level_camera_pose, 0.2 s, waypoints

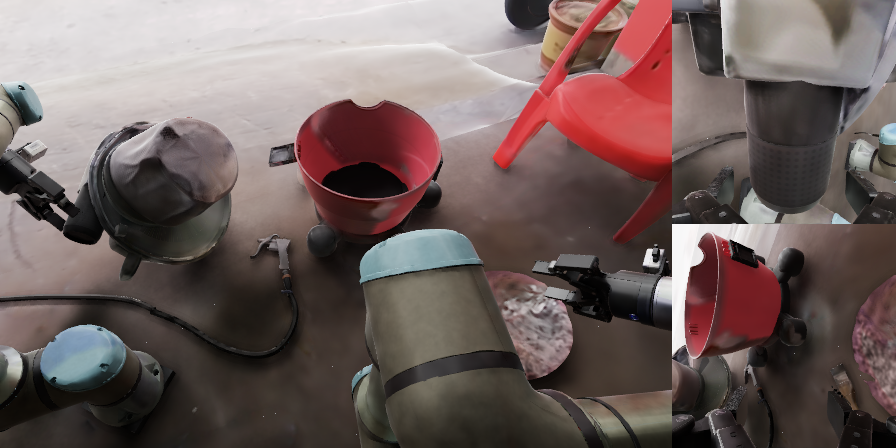R 375 681 367, -61 59 52, 52 80 -29, 66. L -560 734 536, 65 68 -35, 68 -72 -15, 87. Camera 975, 0 81 59, 100 0 0
R594670342439559552552580471066 L360684384565568465568428485087

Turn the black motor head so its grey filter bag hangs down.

R594670342438560551552580470066 L363686383565568465568428486087
